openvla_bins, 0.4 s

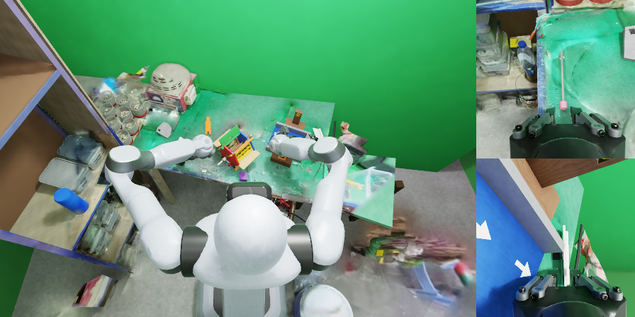R 425 -104 1450, 78 -13 61, 49 -48 -73, 20. L -324 16 1380, -56 23 79, 30 -84 46, 23. Camera 1247, 1 -48 -88

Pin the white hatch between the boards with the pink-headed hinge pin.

136 128 134 128 128 129 52 123 130 135 128 128 128 66
